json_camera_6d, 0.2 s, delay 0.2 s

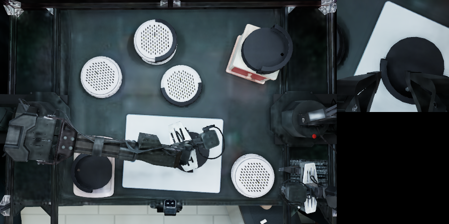R 397 231 797, -40 3 92, -1 100 -4, 50. L 60 98 798, 26 -8 96, 36 93 -2, 38. Camera 867, -1 -3 -100
{"right": {"position": [0.397, 0.231, 0.797], "rotation": [0.918, 0.020, 0.395, -0.006, 0.999, -0.037], "gripper": 0.050}, "left": {"position": [0.060, 0.098, 0.798], "rotation": [0.895, -0.352, -0.274, 0.360, 0.933, -0.021], "gripper": 0.038}}

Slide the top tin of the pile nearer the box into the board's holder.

{"right": {"position": [0.397, 0.231, 0.797], "rotation": [0.918, 0.020, 0.396, -0.007, 0.999, -0.036], "gripper": 0.050}, "left": {"position": [0.107, 0.146, 0.788], "rotation": [0.905, -0.168, -0.392, 0.173, 0.985, -0.024], "gripper": 0.003}}
